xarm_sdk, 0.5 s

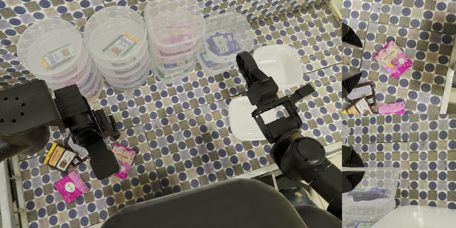R 454 -316 159, 100 9 0, 0 -1 -100, 5. L 338 121 143, 0 0 -100, -18 98 0, 39. Camera 138 -1 847, 29 -9 -95, -30 -95 0
right.set_servo_cartesian([453.7, -316.5, 159.3, -89.9, -0.3, -84.7])
right.set_gripper_position(43)
left.set_servo_cartesian([338.5, 120.9, 142.6, 179.9, 0.1, -169.8])
left.set_gripper_position(355)

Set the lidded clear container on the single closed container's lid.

right.set_servo_cartesian([459.1, -314.7, 153.6, -89.8, -0.1, -84.5])
right.set_gripper_position(0)
left.set_servo_cartesian([338.6, 121.0, 142.6, 179.9, 0.1, -169.9])
left.set_gripper_position(364)
